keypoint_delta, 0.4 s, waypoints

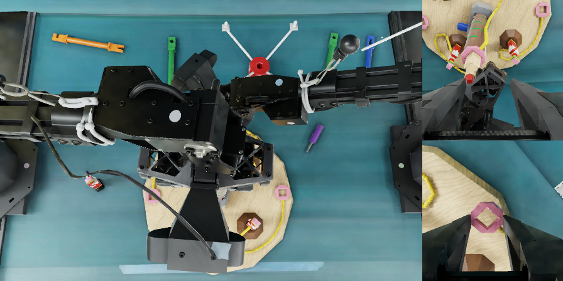R 29 727 243, -10 99 11, 67 -1 74, 29. L -2 496 98, -2 100 -1, -100 -1 6, 41. Camera 775, 1 96 28, 100 -1 0

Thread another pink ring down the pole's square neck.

R538455507502499503483501492 L468536472493499502499499479
